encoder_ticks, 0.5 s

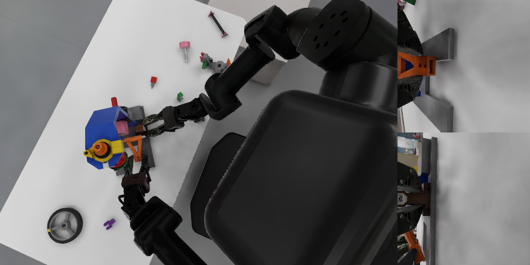R joints -25 -39 82 -77 134 16 17, 423 -72 31, 71 50 -49, -58 82 -1, 18. L joints 4 11 -18 -90 164 -21 39, 403 30 38, 43 -63 -65, 82 57 -1, 30. Camera 161 16 958, 7 -16 -98, -93 -38 0
1765,1608,2980,1176,3576,2228,2239,18,2096,2176,1839,1022,3909,1813,2489,30

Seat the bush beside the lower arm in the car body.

1766,1601,2981,1169,3576,2228,2241,0,2096,2176,1839,1022,3909,1813,2489,0
